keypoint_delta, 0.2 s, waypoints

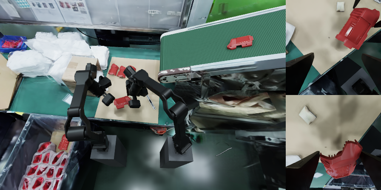R -101 820 436, -38 92 -9, 19 -2 -98, 67. L -228 768 422, 26 96 9, 71 -13 -69, 86. Camera 934, -2 87 50, 100 2 0

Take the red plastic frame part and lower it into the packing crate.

R500500500504500481496500519 L528501498476505473536491517
